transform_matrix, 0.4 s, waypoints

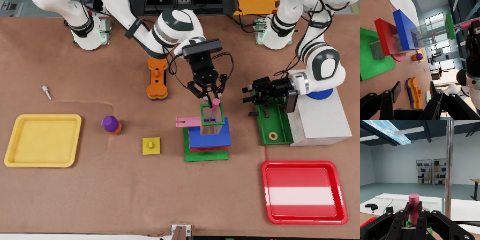R 578 114 408, 97 26 -2, 26 -97 0, 22. L 458 263 227, 13 -97 -21, -23 -24 94, 63. Camera 874 25 1039, -35 -3 -93, -1 100 -2
right matrix: 0.023 0.257 0.966 0.578 0.004 -0.966 0.257 0.114 1.000 -0.002 -0.024 0.408; gripper: 0.022
left matrix: 0.966 -0.228 0.126 0.458 0.070 -0.238 -0.969 0.263 0.250 0.944 -0.214 0.227; gripper: 0.063

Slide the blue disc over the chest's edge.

right matrix: 0.020 0.257 0.966 0.578 -0.008 -0.966 0.257 0.118 1.000 -0.013 -0.017 0.404; gripper: 0.000
left matrix: 0.965 -0.228 0.126 0.458 0.070 -0.238 -0.969 0.263 0.251 0.944 -0.214 0.226; gripper: 0.062
